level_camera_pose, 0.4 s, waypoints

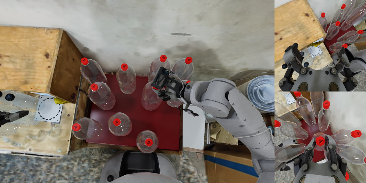R 76 624 195, -68 65 34, 44 0 90, 30. L -398 508 113, 42 64 64, 84 -1 -54, 121. Camera 974, 0 96 27, 100 0 0
R519656299432565534544500590030 L400627278542564564584499446121

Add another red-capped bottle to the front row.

R525659304433564538549500587017
